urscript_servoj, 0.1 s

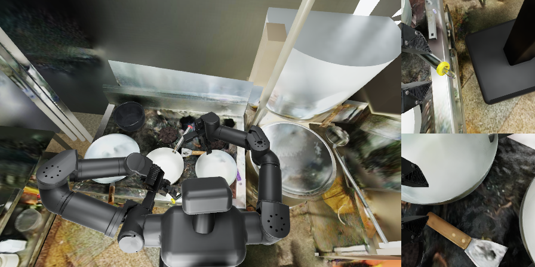R joints -89 -14 104 -72 -11 32 84, 487 -40 102, -20 -11 -97, 87 43 -22, 45. L joints 36 118 27 -146 -20 -29 -45, 194 155 174, -7 -22 -97, 26 94 -23, 45. Camera -87 27 1232, 52 -3 -85, -1 -100 3
servoj([-1.5571, -0.2412, 1.8077, -1.2535, -0.1858, 0.5543, 1.4668]) # right
rq_move(148) # right
servoj([0.6292, 2.0593, 0.4682, -2.5555, -0.3476, -0.5072, -0.7890]) # left
rq_move(149) # left

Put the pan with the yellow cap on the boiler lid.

servoj([-1.5130, -0.2433, 1.8224, -1.2472, -0.1768, 0.5509, 1.4283]) # right
rq_move(147) # right
rq_move(146) # left
